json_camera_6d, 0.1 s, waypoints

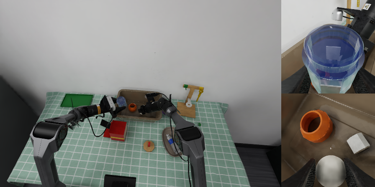R 14 109 989, -51 24 82, 82 -14 55, 38. L -111 63 892, 85 -15 51, 44 74 -51, 49. Camera 872, 1 -65 -76
{"right": {"position": [0.014, 0.109, 0.989], "rotation": [-0.246, -0.960, 0.131, 0.823, -0.135, 0.551], "gripper": 0.038}, "left": {"position": [-0.111, 0.063, 0.892], "rotation": [0.299, -0.653, -0.696, 0.440, 0.741, -0.507], "gripper": 0.049}}

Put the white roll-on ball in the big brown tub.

{"right": {"position": [0.004, 0.112, 0.997], "rotation": [-0.255, -0.960, 0.112, 0.816, -0.152, 0.558], "gripper": 0.036}, "left": {"position": [-0.201, 0.028, 0.946], "rotation": [0.218, -0.716, -0.663, 0.614, 0.629, -0.477], "gripper": 0.007}}
